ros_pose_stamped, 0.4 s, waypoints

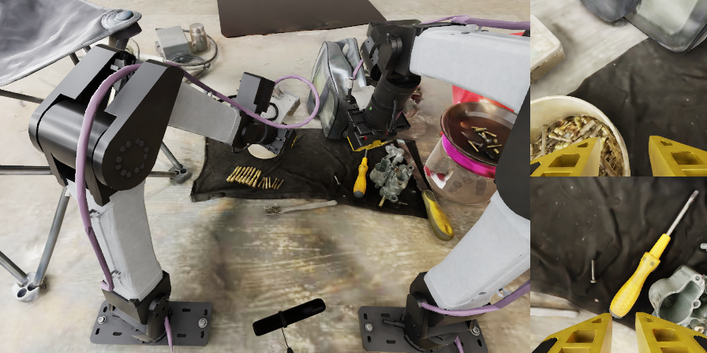R 331 -166 119, 17 4 -99, 26 -97 1, 15. L 415 4 65, 60 -45 -66, -60 -80 0, 31. Camera -106 25 567, 61 3 -79, 3 -100 -1
right_pose: {position: {x: 0.3310, y: -0.1658, z: 0.1194}, orientation: {x: -0.988, y: -0.130, z: -0.085, w: 0.008}}
right_gripper: {position: 0.0147}
left_pose: {position: {x: 0.4152, y: 0.0038, z: 0.0649}, orientation: {x: 0.866, y: -0.286, z: 0.389, w: 0.130}}
left_gripper: {position: 0.0312}

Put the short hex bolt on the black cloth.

right_pose: {position: {x: 0.3151, y: -0.2883, z: 0.2057}, orientation: {x: -0.974, y: -0.222, z: -0.045, w: -0.017}}
right_gripper: {position: 0.0159}
left_pose: {position: {x: 0.3634, y: 0.0424, z: 0.1744}, orientation: {x: 0.862, y: -0.244, z: 0.427, w: 0.122}}
left_gripper: {position: 0.0320}
